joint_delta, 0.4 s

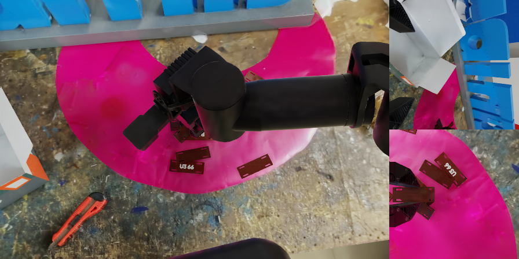R joints -73 -24 94 -105 14 45 80, 399 -18 51, 0 -1 -100, 81 59 -1, 27. L joints 27 25 76 -151 9 73 -87, 262 446 297, 75 -31 -58, -38 -93 1, 103. Camera 148 -23 850, 29 -1 -96, -14 -99 -4

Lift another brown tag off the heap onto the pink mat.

R498483498486500497500490
